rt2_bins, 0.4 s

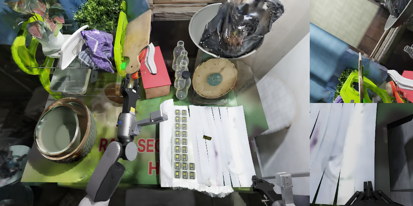R 200 -427 27, 70 12 -70, 9 -99 -8, 0. L 517 109 341, 99 -4 13, 9 -51 -85, 39. Camera 143 6 892, 45 2 -89, 2 -100 -2

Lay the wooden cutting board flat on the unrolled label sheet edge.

0 128 128 128 128 128 128 255 165 127 134 128 128 128 130
